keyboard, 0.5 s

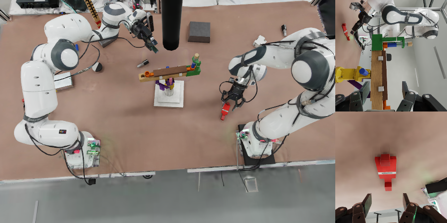R 371 1101 355, -27 71 -65, 92 -1 -39, 58. L -65 843 609, 64 -1 -77, 0 -100 1, 60. Camera 1164, 0 96 29, 100 0 0

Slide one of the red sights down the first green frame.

R> a1 f2 s2 L> x1
